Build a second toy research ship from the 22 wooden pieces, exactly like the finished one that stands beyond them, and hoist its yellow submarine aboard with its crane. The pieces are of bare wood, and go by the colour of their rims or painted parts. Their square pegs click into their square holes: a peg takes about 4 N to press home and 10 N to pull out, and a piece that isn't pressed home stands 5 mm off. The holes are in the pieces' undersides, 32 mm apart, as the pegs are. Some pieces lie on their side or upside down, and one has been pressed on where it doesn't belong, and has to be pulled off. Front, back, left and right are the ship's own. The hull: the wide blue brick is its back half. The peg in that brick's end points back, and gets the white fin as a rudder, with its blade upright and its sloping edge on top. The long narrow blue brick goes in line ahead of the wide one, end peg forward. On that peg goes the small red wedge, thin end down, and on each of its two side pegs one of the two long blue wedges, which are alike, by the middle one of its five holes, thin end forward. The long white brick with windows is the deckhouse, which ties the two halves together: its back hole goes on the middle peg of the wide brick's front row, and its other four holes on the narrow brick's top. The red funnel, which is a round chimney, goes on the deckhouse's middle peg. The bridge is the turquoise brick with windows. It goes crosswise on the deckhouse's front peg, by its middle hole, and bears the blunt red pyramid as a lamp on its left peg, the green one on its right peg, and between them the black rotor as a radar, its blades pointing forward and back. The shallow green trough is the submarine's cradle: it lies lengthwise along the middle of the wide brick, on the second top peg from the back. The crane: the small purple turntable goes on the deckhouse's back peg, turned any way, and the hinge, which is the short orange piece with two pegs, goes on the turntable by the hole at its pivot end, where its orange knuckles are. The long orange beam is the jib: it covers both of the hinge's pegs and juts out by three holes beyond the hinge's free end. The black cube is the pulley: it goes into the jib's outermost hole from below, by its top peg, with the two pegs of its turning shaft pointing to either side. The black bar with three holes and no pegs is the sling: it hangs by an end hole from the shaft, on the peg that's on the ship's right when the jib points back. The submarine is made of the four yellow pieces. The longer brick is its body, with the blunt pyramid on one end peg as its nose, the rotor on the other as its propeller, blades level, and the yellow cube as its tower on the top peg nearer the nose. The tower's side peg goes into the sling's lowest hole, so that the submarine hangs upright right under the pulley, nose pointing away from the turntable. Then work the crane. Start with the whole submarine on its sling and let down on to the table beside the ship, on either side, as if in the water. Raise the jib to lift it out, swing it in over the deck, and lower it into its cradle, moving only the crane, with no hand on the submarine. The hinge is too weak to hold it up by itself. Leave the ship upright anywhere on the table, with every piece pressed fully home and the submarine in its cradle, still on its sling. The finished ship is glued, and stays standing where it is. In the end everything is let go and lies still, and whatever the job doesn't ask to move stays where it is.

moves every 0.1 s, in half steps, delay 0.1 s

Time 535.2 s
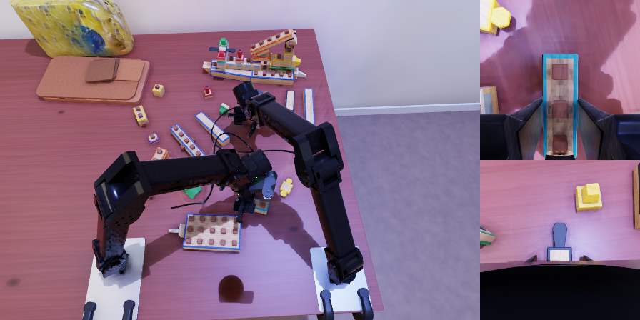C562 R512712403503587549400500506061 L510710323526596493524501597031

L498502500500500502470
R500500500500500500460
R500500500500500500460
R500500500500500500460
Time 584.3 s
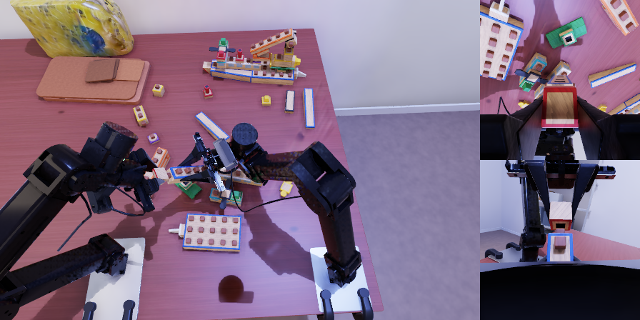C562 R460669328411496454545518412031 L453659323536587534545516412031

L505506503
L505506503
L503506503
L505508505
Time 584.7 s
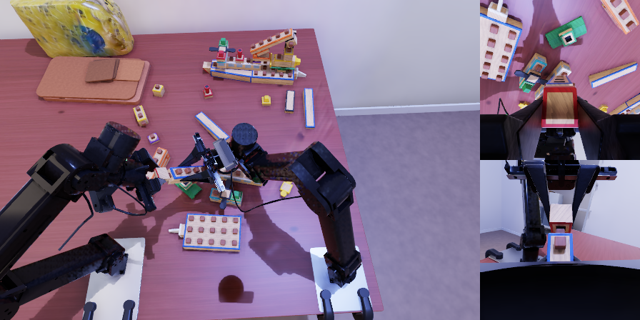C562 R460669328411496454545518412031 L454660324535587534543517411031

L505508505
L505506505
R500496498 L508506506
R500494498 L508508506
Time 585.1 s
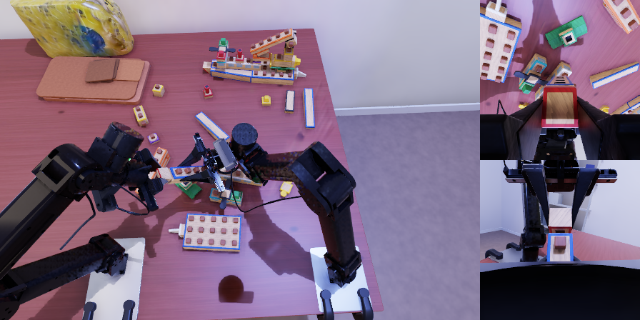C562 R460669328411496454544518412031 L455661324535587533543517411031

R499488494505498503490 L508510508
R496480491508498506490 L513512509
R495474487508496508490 L515512509
R492468484511496510490 L517512508
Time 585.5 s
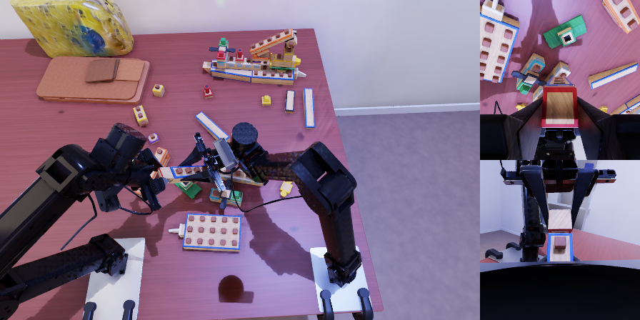C562 R460669329411497455544516412031 L455662325534587535544518412031

R492468484511494510490 L514512507
R491468482511494510490 L514510505
R494474483511494510490 L511504501
R495478487508496508490 L508502500
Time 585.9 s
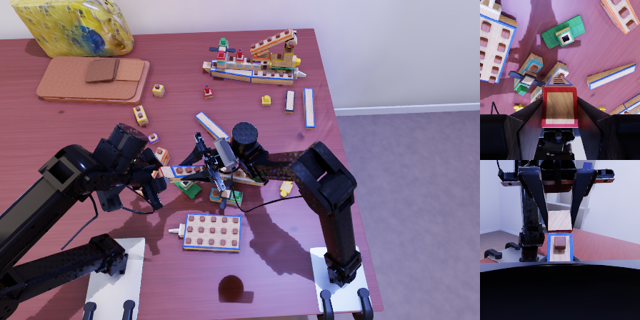C562 R460669329410497456543515411031 L455662326534587536545518413031

R495482489508496506490 L506500499
R495484489506496507490 L506500499
R498490490505496503490 L503498497
R499496494503498503490 L501498496
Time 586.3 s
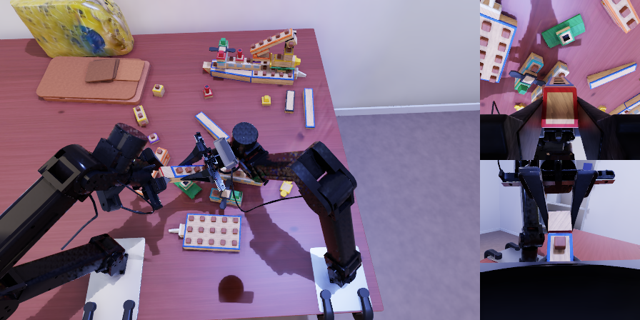C562 R460669329410497456543516411031 L455662326535587535544518412031

R499498494 L501498496
R499496494
R497494497
R497494497
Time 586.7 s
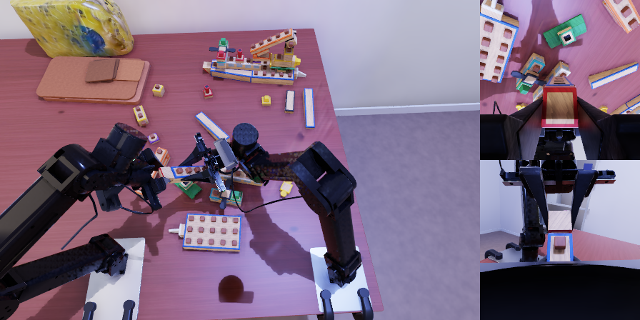C562 R461669329411497455544516411031 L455662325535587534544517412031

R497494497
R497494497
R497496497
hold
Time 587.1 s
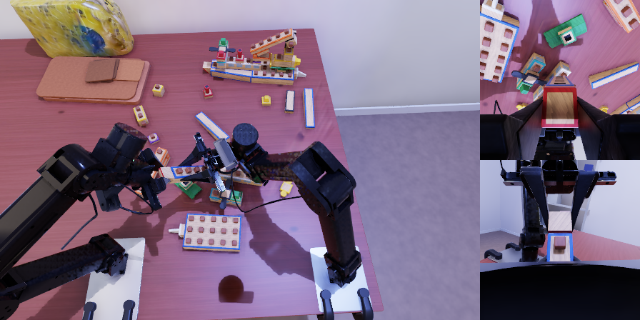C562 R460669328411496455544517412031 L455662325535587534544517412031

hold
hold
hold
hold
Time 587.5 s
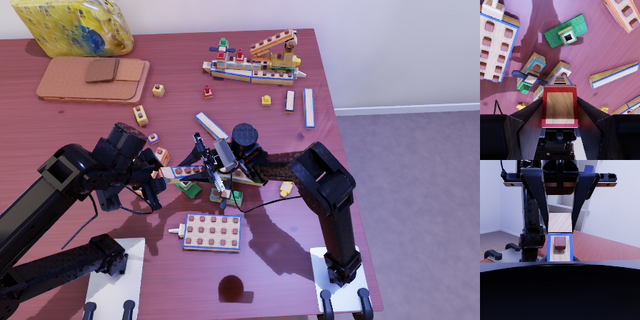C562 R460669328411496455544517412031 L455662325535587534544517412031

L500500500502500500520
L500500500502500500520
L500500500500500500516
R503506505
R504504507
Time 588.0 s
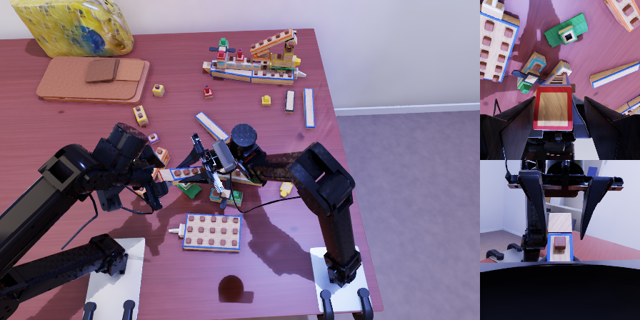C562 R460668327412496453545519413031 L456662325535587534543517411050

R502504508
R501502504
L487474491500502502500
L475450482500504502500
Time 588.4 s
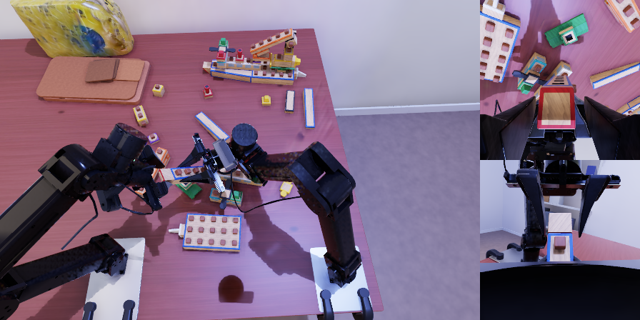C562 R460669327411496454545518413031 L455661325535587534543517411050

L461474502501518510500
L453512524501532520500
R526500496502500491490 L453534543502538524500
R549502490503500487490 L458536546503538520500
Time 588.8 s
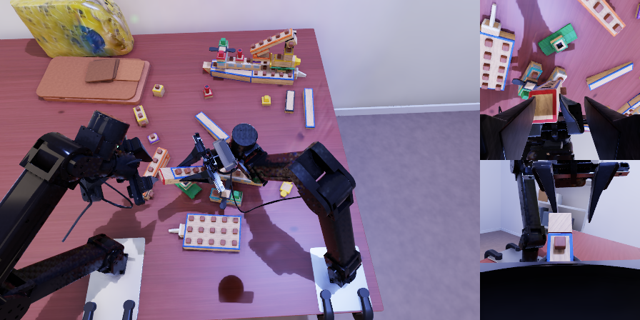C562 R461669328411498455544517412031 L447659329532590530530520407050

R549502492503500487490 L468532537504532516500
R554512486504498484490 L472532536504530516512
R565516479505498480490 L469532539504528516512
R577516476505498478490 L465534542504528516506
